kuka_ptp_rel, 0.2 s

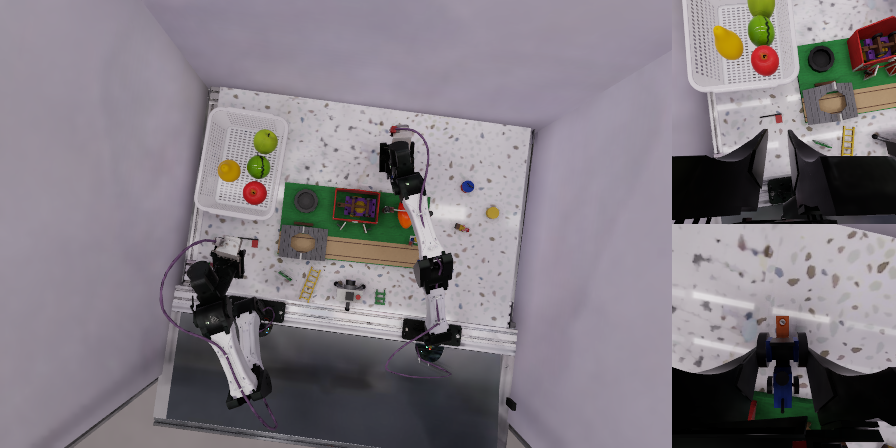R joints 22 142 130 -40 6 9, 563 -93 69, 60 12 -79, 19 -98 -1, 56. L joints 26 46 61 -60 25 23, 206 337 237, 76 -10 -65, -13 -99 0, 27. Camera 274 52 1429, 4 1 -100, 13 -99 -1

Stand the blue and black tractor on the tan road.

R: PTP_REL {A1 -0.02, A2 0.05, A3 0.13, A4 0.00, A5 -0.01, A6 -0.02}
R: GRIP(44.8)
